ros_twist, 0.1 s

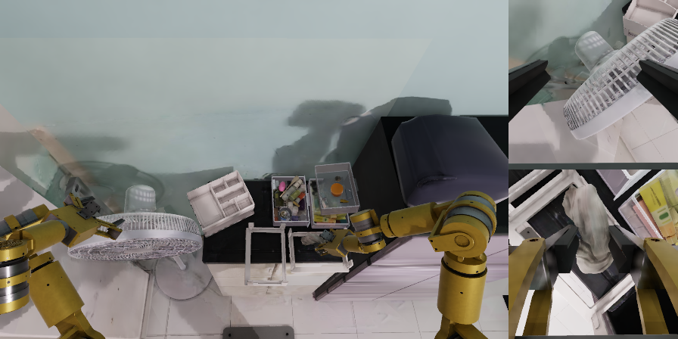R 413 -217 86, 31 18 -93, 76 -64 13, 32. L 400 458 439, 53 -1 -84, -51 -80 -32, 91. Camera 57 56 1273, 50 -2 -87, -1 -100 1

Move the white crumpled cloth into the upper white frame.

right_twist: {linear: {x: -0.030, y: 0.023, z: -0.130}, angular: {x: 0.09, y: 0.04, z: 0.09}}
right_gripper: {position: 0.029}
left_twist: {linear: {x: 0.000, y: 0.000, z: 0.000}, angular: {x: 0.00, y: 0.00, z: 0.00}}
left_gripper: {position: 0.091}
